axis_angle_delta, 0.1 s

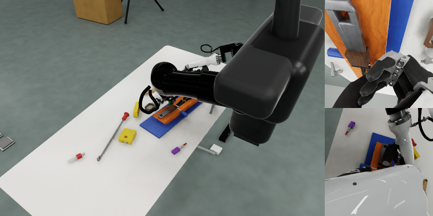R 340 -67 167, 13 71 -69, 97 5 24, 27, tips -36 122 221, -31 165 205, -40 120 158, -60 125 150, -80 130 142. L 404 -32 47, -23 -61 -76, 97 -16 -16, 11, tips 36 131 220, 33 159 206, 41 123 159, 61 128 151, 82 134 144. Camera -118 796 841, 43 -62 -65, -82 -57 0

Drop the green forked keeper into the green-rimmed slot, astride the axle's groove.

right position: 0.0 0.0 0.0; gripper: 3.3; thumb: 0.0 0.1 0.0; index: 0.0 -0.1 0.0
left position: 0.0 0.0 0.0; gripper: 3.1; thumb: 0.0 -0.5 0.2; index: -0.1 0.6 0.1
